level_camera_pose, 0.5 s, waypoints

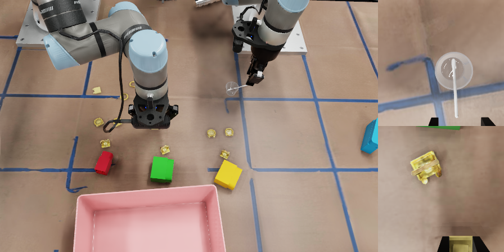R -54 775 440, 0 100 0, -100 0 -2, 20. L 225 720 578, -8 100 1, 16 0 99, 36. Camera 804, 5 87 49, 100 -6 0
R487694360500600500400500498020 L556680394492600501516500599036

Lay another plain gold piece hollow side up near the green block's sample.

R487695360500600501400500497011
